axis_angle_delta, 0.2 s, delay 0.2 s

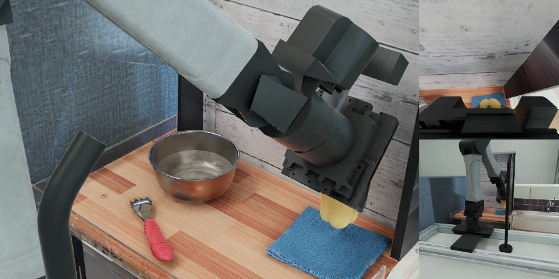R 376 -92 68, 76 -4 -65, -5 -100 1, 40. Camera -150 -364 487, 64 57 -51, 67 -75 0

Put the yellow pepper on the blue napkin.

position: -1.2 0.1 -2.9; rotation: 0.29 0.94 0.18 2.3; gripper: 3.1
